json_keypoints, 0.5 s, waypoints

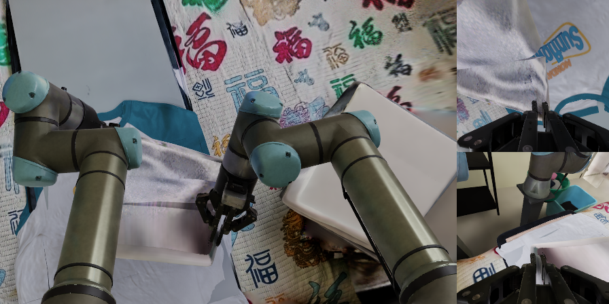R 360 -19 207, -48 45 -75, 51 84 17, 9. L 655 148 191, 8 -30 -95, 48 85 -23, 10. Camera 91 35 1300, 37 -11 -92, -29 -96 0
{"right": {"points": [417.2, -73.3, 297.4, 352.1, -31.8, 204.4, 367.1, -7.2, 209.5]}, "left": {"points": [646.3, 184.4, 304.9, 662.4, 160.5, 187.4, 648.3, 135.4, 194.3]}}

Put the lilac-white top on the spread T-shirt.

{"right": {"points": [434.8, 13.2, 241.4, 370.6, 58.1, 149.9, 380.8, 75.0, 153.3]}, "left": {"points": [661.6, 273.3, 249.1, 675.7, 246.5, 132.6, 666.4, 229.4, 137.1]}}
